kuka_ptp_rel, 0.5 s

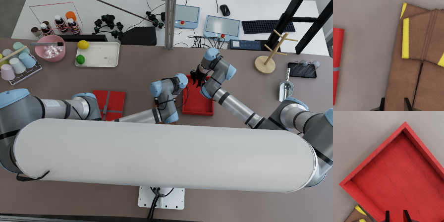R joints 50 -48 73 -79 130 96, 616 -188 107, -8 13 -99, -68 -73 -4, 27. L joints -30 -153 -74 -65 -105 -72, 451 36 111, -6 33 -94, 15 -93 -34, 34. Camera -140 -2 1443, 39 0 -92, 4 -100 2

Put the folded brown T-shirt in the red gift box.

R: PTP_REL {A1 -2.97, A2 6.21, A3 -12.86, A4 20.02, A5 -2.05, A6 28.41}
R: GRIP(25.7)
L: PTP_REL {A1 -9.86, A2 5.32, A3 11.55, A4 -35.45, A5 -17.85, A6 -36.27}
L: GRIP(24.0)
